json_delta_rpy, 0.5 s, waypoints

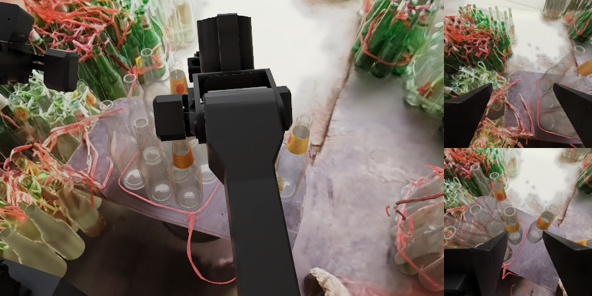R 331 -89 285, 63 27 -72, 39 -92 0, 48. L 357 233 282, 76 0 -65, 2 -100 1, 86. Camera -13 -195 696, 55 16 -82, 29 -96 0

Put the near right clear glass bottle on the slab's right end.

{"right": {"position": {"x": -41.6, "y": 54.8, "z": -2.3}, "rotation": {"roll": -0.6, "pitch": 0.0, "yaw": 11.0}}}
